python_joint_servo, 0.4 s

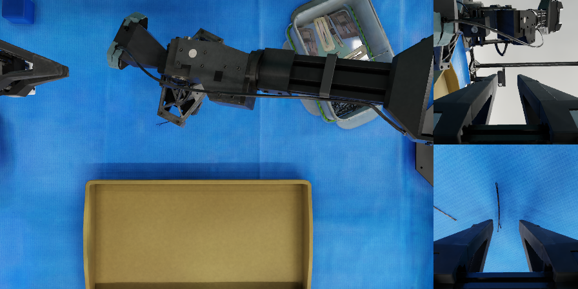R joints -12 40 -15 0 67 15, 103 24 22, -1 -3 -100, 89 -45 0, 21. L joints 53 -25 75 59 -67 -123, 96 189 228, 2 -100 0, 0 0 100, 18. Camera 3 0 699, 0 -2 -100, 0 -100 2
right.servo_j([-0.213, 0.692, -0.269, 0.007, 1.177, 0.258])
right.gripper.move(0.021)
left.servo_j([0.921, -0.444, 1.317, 1.029, -1.168, -2.155])
left.gripper.move(0.018)

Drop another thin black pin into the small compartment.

right.servo_j([-0.203, 0.674, -0.285, 0.000, 1.173, 0.265])
right.gripper.move(0.022)
